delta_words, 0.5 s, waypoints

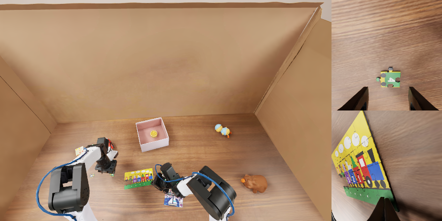R -82 895 301, -70 68 22, 64 73 -23, 2. L -332 871 358, 0 100 1, 99 0 -13, 40. Camera 909, -1 72 70, 100 1 0

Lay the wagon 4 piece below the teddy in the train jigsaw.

R right 3 down 3 near 1 cw 1 tipright 1 open 1 L left 1 down 27 near 6 tipnear 2 open 1
